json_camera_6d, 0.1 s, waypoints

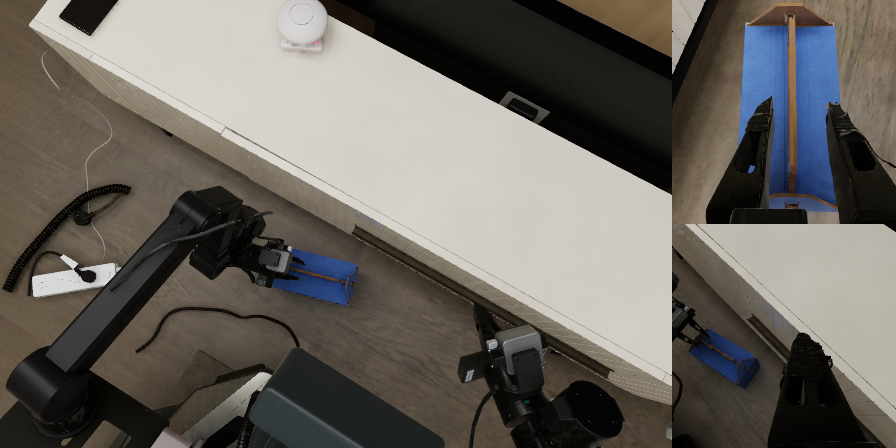R 189 114 652, -23 -76 60, 97 -26 5, 0. L -84 104 1089, 80 30 52, -25 96 -16, 31. Camera 869, 0 -18 -98
{"right": {"position": [0.189, 0.114, 0.652], "rotation": [-0.119, -0.594, -0.795, 0.966, -0.256, 0.046], "gripper": 0.000}, "left": {"position": [-0.084, 0.104, 1.089], "rotation": [0.544, -0.003, -0.839, -0.247, 0.955, -0.164], "gripper": 0.031}}

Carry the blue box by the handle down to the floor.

{"right": {"position": [0.189, 0.113, 0.653], "rotation": [-0.120, -0.594, -0.796, 0.965, -0.257, 0.047], "gripper": 0.000}, "left": {"position": [-0.114, 0.079, 0.996], "rotation": [0.544, -0.003, -0.839, -0.242, 0.957, -0.161], "gripper": 0.032}}
